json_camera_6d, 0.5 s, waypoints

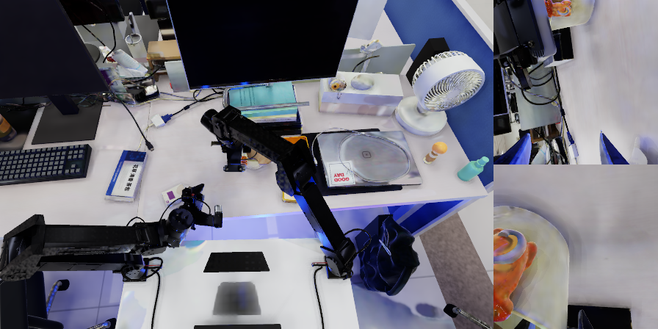R -20 -55 1021, 23 22 95, -97 -1 23, 26. L -140 85 891, 31 -60 74, -7 76 64, 46. Camera 914, -2 -51 -86
{"right": {"position": [-0.020, -0.055, 1.021], "rotation": [-0.059, 0.975, -0.215, -0.972, -0.008, 0.234], "gripper": 0.026}, "left": {"position": [-0.140, 0.085, 0.891], "rotation": [0.946, 0.257, -0.195, -0.074, 0.761, 0.645], "gripper": 0.046}}

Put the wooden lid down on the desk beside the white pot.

{"right": {"position": [-0.018, -0.062, 0.982], "rotation": [-0.060, 0.968, -0.243, -0.973, -0.002, 0.232], "gripper": 0.026}, "left": {"position": [-0.140, 0.085, 0.892], "rotation": [0.946, 0.259, -0.194, -0.076, 0.761, 0.645], "gripper": 0.045}}
